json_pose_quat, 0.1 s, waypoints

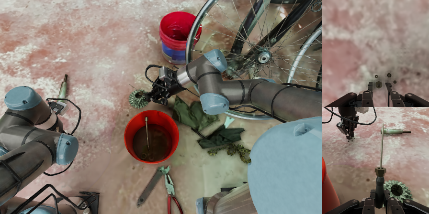R 429 20 110, 0 70 -71, 100 0 -1, 17. L 291 381 16, -13 6 -99, -43 -90 0, 24. Camera 78 5 765, 42 -4 -91, -5 -100 2
{"right": {"position": [0.429, 0.020, 0.110], "rotation": [0.271, -0.654, -0.653, -0.267], "gripper": 0.017}, "left": {"position": [0.291, 0.381, 0.016], "rotation": [0.013, -0.973, 0.222, 0.068], "gripper": 0.024}}

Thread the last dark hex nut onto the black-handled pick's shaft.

{"right": {"rotation": [0.270, -0.654, -0.654, -0.268], "gripper": 0.000}, "left": {"position": [0.293, 0.381, 0.015], "rotation": [0.013, -0.972, 0.222, 0.068], "gripper": 0.025}}
